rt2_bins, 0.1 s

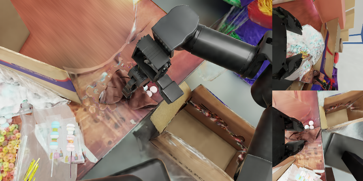R 374 -204 58, -3 12 -99, -31 94 12, 36. L 273 439 269, 75 -33 -58, -40 -92 0, 82. Camera 147 -47 863, 26 -19 -95, -35 -93 9

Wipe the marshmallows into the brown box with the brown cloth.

0 128 127 128 128 128 127 152 128 128 128 128 128 128 0
